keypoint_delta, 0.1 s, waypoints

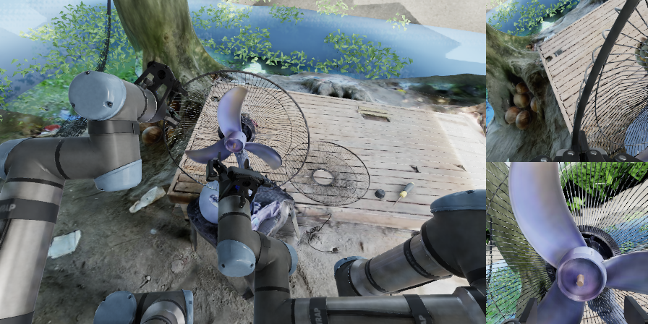R -26 521 444, -5 13 99, 93 37 0, 82. L -207 423 535, 6 68 73, 78 43 -46, 3. Camera 1068, 1 77 63, 100 -1 0

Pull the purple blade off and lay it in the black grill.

R493503553521493511529495492 L499500499498498502505502498
